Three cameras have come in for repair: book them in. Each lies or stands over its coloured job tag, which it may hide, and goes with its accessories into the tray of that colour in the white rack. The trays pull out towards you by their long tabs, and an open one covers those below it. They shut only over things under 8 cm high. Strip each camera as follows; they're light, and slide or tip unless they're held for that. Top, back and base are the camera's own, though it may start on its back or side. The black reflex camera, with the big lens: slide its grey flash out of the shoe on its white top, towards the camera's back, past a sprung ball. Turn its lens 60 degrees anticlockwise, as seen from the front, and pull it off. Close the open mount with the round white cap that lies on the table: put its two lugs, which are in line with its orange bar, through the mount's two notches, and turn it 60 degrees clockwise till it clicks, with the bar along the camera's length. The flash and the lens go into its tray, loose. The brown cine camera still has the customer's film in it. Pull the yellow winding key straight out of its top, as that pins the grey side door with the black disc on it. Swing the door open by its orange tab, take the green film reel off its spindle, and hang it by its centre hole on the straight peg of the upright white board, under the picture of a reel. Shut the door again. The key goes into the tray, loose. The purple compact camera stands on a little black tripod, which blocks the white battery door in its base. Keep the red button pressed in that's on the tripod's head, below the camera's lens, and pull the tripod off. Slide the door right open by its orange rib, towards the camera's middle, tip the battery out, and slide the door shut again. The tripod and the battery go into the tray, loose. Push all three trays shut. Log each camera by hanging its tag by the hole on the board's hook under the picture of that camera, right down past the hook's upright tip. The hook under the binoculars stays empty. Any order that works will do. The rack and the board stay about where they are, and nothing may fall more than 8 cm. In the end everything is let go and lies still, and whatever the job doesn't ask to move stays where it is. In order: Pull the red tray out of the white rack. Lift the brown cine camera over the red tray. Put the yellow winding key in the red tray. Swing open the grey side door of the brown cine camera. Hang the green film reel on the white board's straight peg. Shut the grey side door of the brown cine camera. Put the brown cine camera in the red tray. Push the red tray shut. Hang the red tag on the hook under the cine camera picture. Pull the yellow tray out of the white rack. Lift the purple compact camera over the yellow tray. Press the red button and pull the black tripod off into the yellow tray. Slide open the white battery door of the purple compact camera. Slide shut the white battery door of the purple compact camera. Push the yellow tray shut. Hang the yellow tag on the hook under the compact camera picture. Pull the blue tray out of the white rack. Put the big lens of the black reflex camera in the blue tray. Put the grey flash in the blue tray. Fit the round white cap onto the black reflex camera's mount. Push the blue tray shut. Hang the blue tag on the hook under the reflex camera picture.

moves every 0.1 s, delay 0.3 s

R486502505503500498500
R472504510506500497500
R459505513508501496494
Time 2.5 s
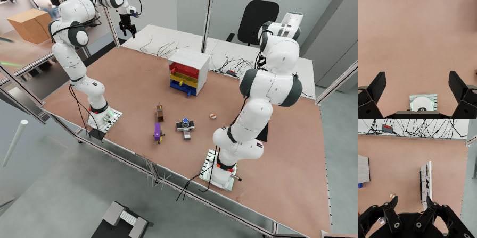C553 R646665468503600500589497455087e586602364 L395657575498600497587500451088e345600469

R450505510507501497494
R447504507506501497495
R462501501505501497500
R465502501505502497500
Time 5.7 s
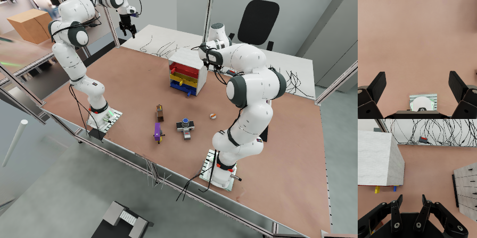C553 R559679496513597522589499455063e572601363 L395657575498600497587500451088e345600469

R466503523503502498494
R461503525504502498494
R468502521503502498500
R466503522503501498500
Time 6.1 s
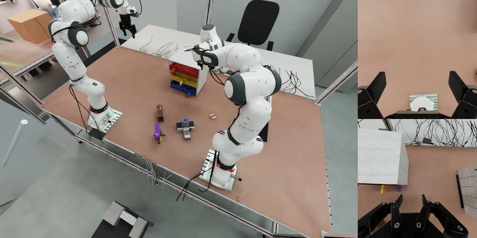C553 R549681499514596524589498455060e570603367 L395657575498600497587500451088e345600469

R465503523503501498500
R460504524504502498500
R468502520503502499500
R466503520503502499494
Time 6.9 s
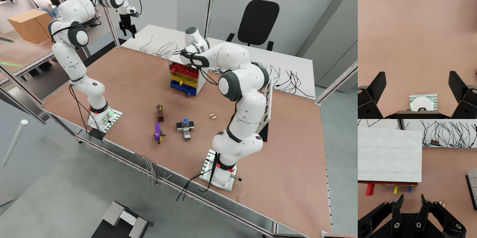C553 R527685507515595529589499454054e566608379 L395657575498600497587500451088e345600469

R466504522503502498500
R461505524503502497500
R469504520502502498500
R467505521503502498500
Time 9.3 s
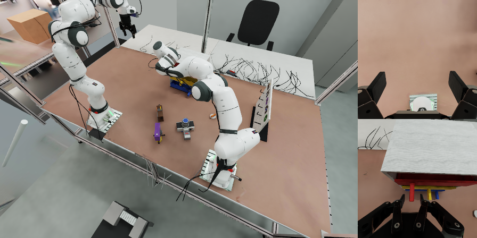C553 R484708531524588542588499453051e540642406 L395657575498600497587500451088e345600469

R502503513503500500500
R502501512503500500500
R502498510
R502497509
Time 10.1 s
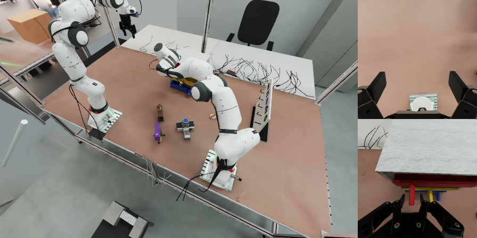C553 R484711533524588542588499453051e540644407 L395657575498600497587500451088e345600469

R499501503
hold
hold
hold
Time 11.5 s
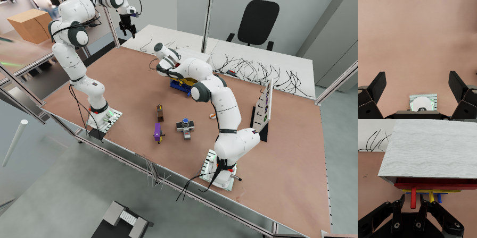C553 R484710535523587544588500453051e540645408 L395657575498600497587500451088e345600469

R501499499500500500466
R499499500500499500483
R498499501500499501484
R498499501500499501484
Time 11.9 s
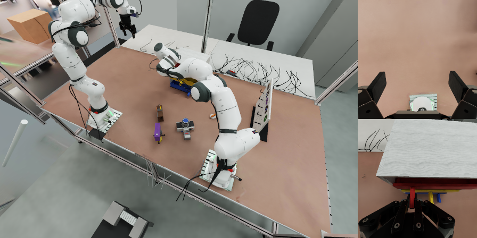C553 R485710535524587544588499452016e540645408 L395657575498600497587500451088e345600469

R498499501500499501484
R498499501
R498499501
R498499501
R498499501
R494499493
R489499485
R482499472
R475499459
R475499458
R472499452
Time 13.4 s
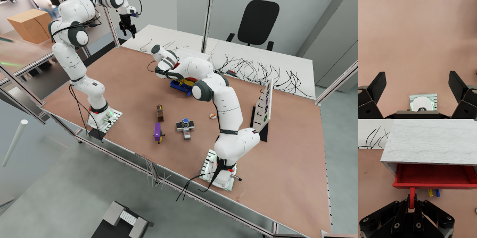C553 R480710524524587543588499452016e540637403 L395657575498600497587500451088e345600469

R474499457
R473499455
R472499454
R475499459
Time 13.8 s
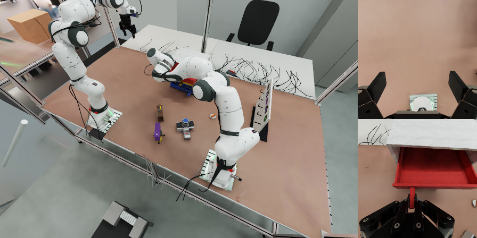C553 R474710514524587542588499452016e540632399 L395657575498600497587500451088e345600469

R476499461
R478499465
R480499469
R482499473
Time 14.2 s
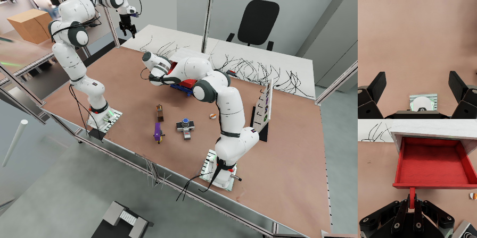C553 R469710503524587542588499452016e539628394 L395657575498600497587500451088e345600469

R485499478
R487499481
R488499484
R489499485
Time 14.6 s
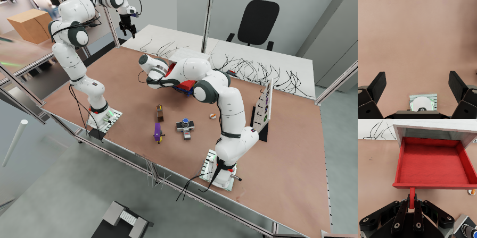C553 R465710496523587542588499453016e539625391 L395657575498600497587500451088e345600469

R489499485
R488499484
R488498485
R490499487
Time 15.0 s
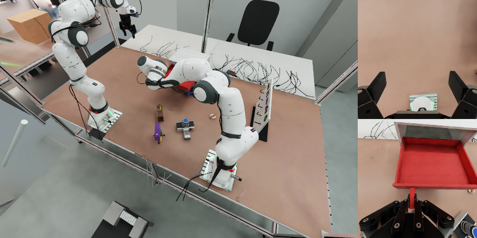C553 R463710493523587543588499453016e538624390 L395657575498600497587500451088e345600469

R491499490
R493498492
R493498493
R493498494
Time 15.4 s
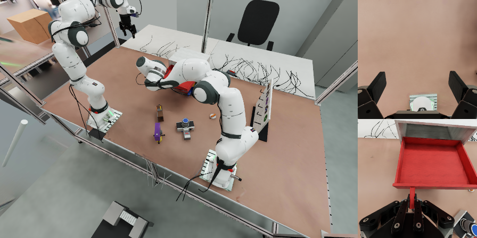C553 R461710490523587543588499453016e538624389 L395657575498600497587500451088e345600469

R493499494
R493498494
R494498494
R493499494
R493498494
R493498494
R494498494
R494498494
R496499497
R498499501
R498499501502501500529
R498499501502501500529
R498499501502501500529
R502500500501501498520
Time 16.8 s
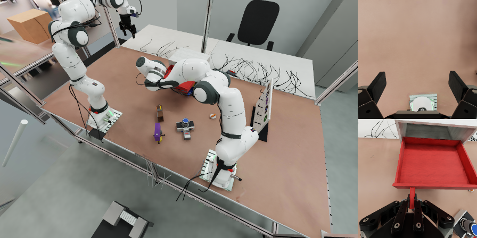C553 R461710490523587543588499453016e538624389 L395657575498600497587500451088e345600469

R507501500501502497507
R508501501501503497500
R508501500500503497500
R507501500500502497500
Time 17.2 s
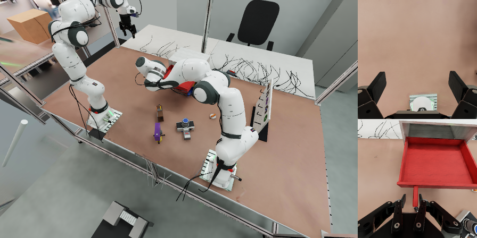C553 R459709490520588544589502455045e538624389 L395657575498600497587500451088e345600469

R504501501
hold
hold
hold
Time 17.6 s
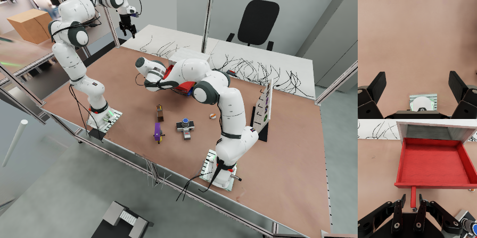C553 R461710490523587544588500453045e538624389 L395657575498600497587500451088e345600469

R496490496
R493481491
R491472486
R490467482
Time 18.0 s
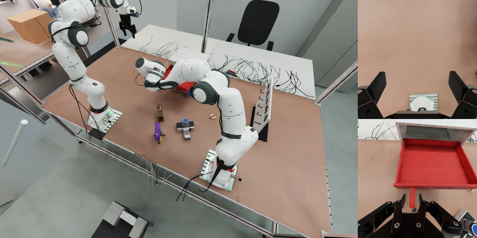C553 R461709490524586544588499452045e537623388 L395657575498600497587500451088e345600469

R492470477495496501500
R494475474490492501500
R496491463484486501511
R498503455480483502511
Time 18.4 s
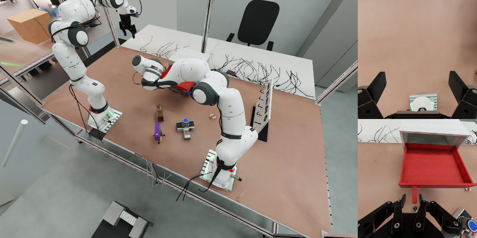C553 R458703488525586545588500452045e537623387 L395657575498600497587500451088e345600469

R500507463483486502511
R505516461485487502508
R506523457486487502507
R506529452485486503507
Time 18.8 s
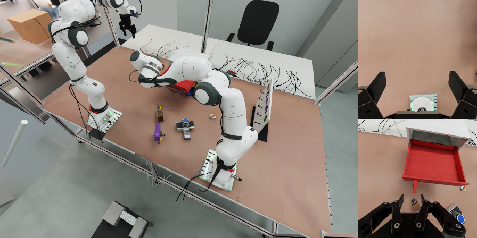C553 R455699480520591537593494463056e538620385 L395657575498600497587500451088e345600469

R506532451486485504507
R508534452486486504507
R509534454487486504506
R509523464490490504500
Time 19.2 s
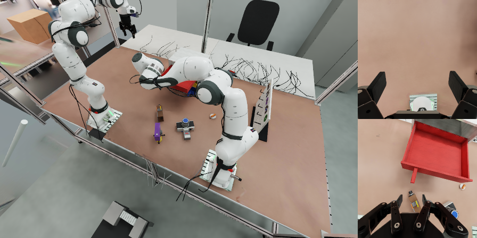C553 R455707470517594528596490475063e541618384 L395657575498600497587500451088e345600469

R508524466490490505507
R508526465490489505507
R508532461489487506507
R508524468491490505500
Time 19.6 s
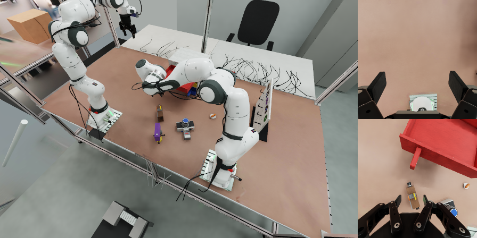C553 R456716462514597522598489484070e543617383 L395657575498600497587500451088e345600469

R508525470491490506500
R507523472490490506500
R506523473490490506500
R506522475491491506500
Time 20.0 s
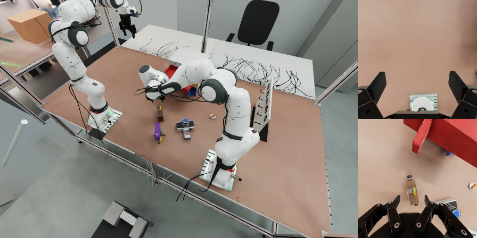C553 R457726454510598515599491495077e545616384 L395657575498600497587500451088e345600469

R504518479492492506500
R502516482493493506500
R501514485493493506500
R500512487493494506500
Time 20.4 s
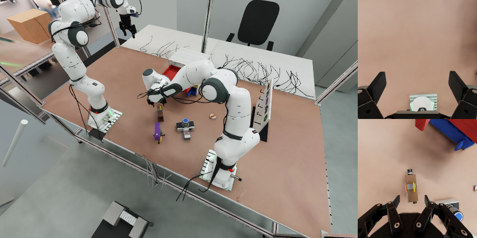C553 R458732450507599510600492503077e546616384 L395657575498600497587500451088e345600469

R499512488493494506500
R498511489493495506500
R498511488493495506500
R498511488494495506500
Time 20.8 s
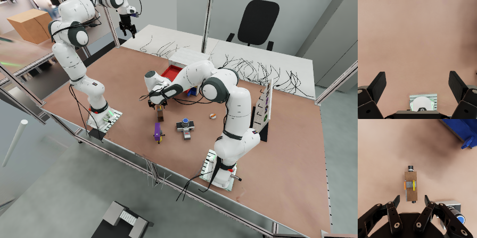C553 R459736448506600507599494509077e546617385 L395657575498600497587500451088e345600469

R498508489495496505500
R498505490495498505500
R498502490496498505500
R498500491496499505500
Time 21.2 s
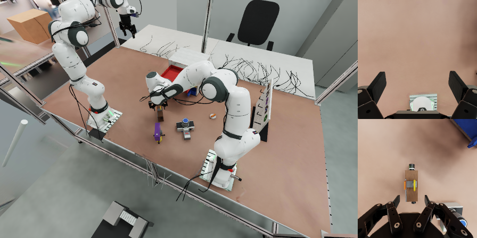C553 R459739448504600504599495513077e546618387 L395657575498600497587500451088e345600469

R498499491496499505500
R499499491496499505500
R500500493497499504500
R502500495
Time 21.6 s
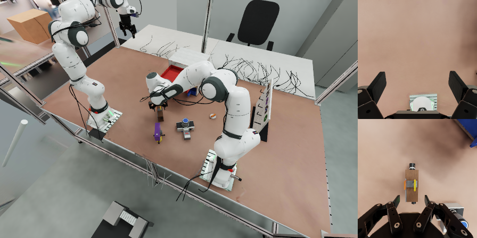C553 R459740447504600503599496514077e546618388 L395657575498600497587500451088e345600469

R502499497
R502498497
R501496498
R502496499
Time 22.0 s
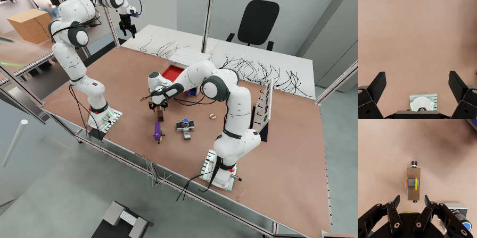C553 R458741446500600499599501515077e548618388 L395657575498600497587500451088e345600469

R502496500
R502498500
hold
hold
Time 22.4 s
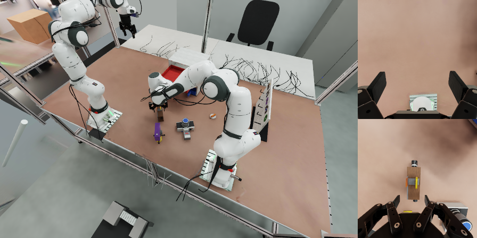C553 R458740445499600499599501515077e548618388 L395657575498600497587500451088e345600469

hold
hold
hold
hold
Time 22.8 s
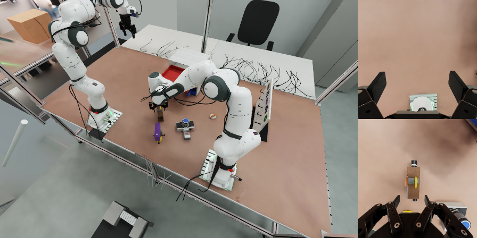C553 R459740445499600500599501515077e548617387 L395657575498600497587500451088e345600469

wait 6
R499512500
R499523499
R498533499500501500500
R496539499
R496540501
R496539502
R496531504
R496523505503501499500
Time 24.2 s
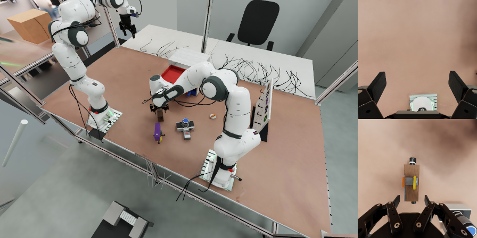C553 R459747444499600498599501515077e547619389 L395657575498600497587500451088e345600469

R496514505503501499500
R495508505504501499500
R495505506504501499500
R495505506504501499500
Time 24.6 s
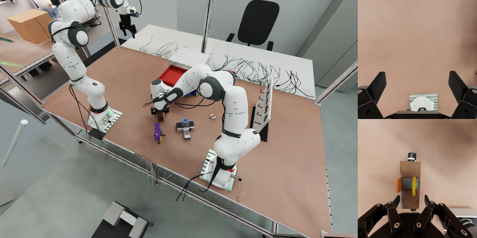C553 R460755443499600497599501515077e545623392 L395657575498600497587500451088e345600469

R496505506504501499500
R496505507503501499500
R496505505
R496504504
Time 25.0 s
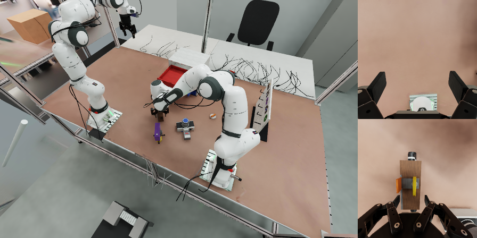C553 R459756443500600498599501514077e544623393 L395657575498600497587500451088e345600469

R496503504
R497501503
R498500502500500500460
R500499500500499500460
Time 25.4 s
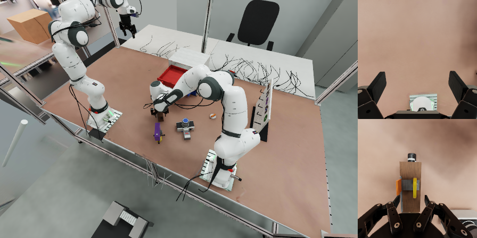C553 R459757444500600500599500514077e544624393 L395657575498600497587500451088e345600469

R501499499500499500460
R501499499500499500460
R501499498500500500460
R501499498500500500460
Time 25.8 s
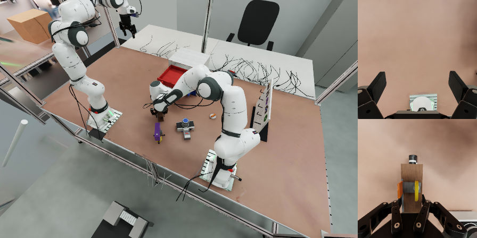C553 R458757445500600500599500514054e544625394 L395657575498600497587500451088e345600469

R501499498500500500460
R501499498
R501499498
R501499498
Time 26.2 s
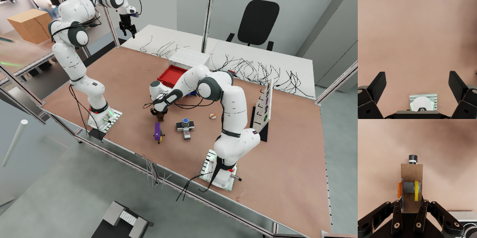C553 R458757445500600500599500514049e544624394 L395657575498600497587500451088e345600469

R501499498
R501494498
R501489498
R501475498
R501462499
R503447499
R504436499
R504448498
R504464498
R504481497
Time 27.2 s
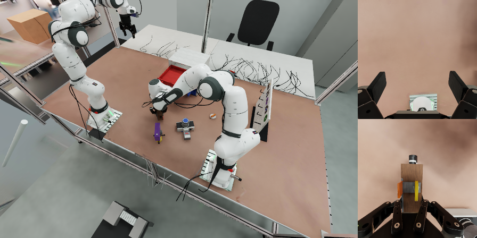C553 R457751445500600501599499514049e544622391 L395657575498600497587500451088e345600469

R503492496496499501490
R503495496496499501490
R502495498497499501490
R501495499
